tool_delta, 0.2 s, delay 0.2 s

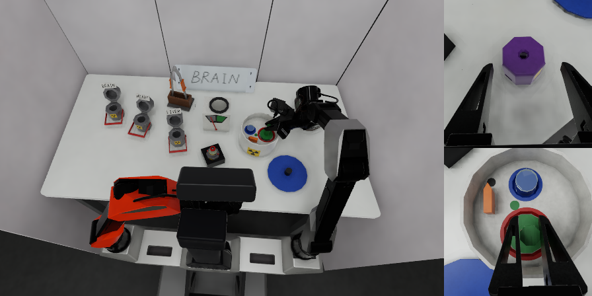R 194 769 509, -67 71 23, 32 -1 95, 17. L 68 841 301, 53 52 67, 79 0 -62, 65. Camera 899, 2 88 48, 100 -2 0

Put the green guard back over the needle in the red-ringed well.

R490500509500500500483 L500500500500500500501
